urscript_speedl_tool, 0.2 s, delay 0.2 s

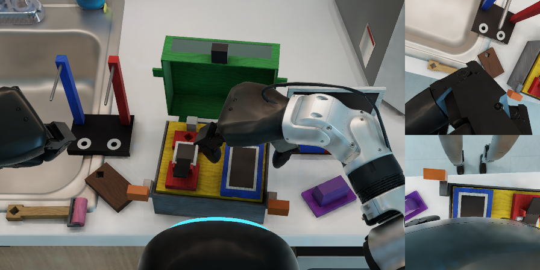R 45 663 442, -5 98 -18, -100 -4 5, 72, tips -44 38 122, -45 119 117, -61 44 48. L -219 608 417, 13 98 16, 94 -17 30, 0, tips 35 86 117, 35 91 113, 60 45 48. Camera 757, -1 81 59, 100 2 0

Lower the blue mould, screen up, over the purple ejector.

speedl(in_tool([-0.008, 0.002, 0.040, -0.02, 0.00, -0.01]), a=5) # right
rq_move(46) # right
set_thumb([0.000, 0.000, 0.000]) # right
set_index([0.000, 0.000, 0.000]) # right
set_middle([0.000, 0.000, 0.000]) # right
speedl(in_tool([0.000, 0.000, 0.000, 0.00, 0.00, 0.00]), a=5) # left
rq_move(255) # left
set_thumb([0.000, 0.000, 0.000]) # left
set_index([0.000, 0.000, 0.000]) # left
set_middle([0.000, 0.000, 0.000]) # left
